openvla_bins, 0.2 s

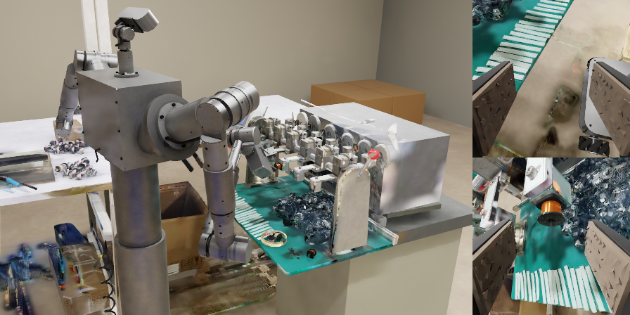R 118 21 1652, 46 27 85, 32 84 -44, 46. L -160 34 1873, 57 78 -26, -66 25 -70, 50. Camera 843, 0 -94 -34

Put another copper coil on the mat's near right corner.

128 127 128 128 129 129 148 128 128 128 128 128 128 164
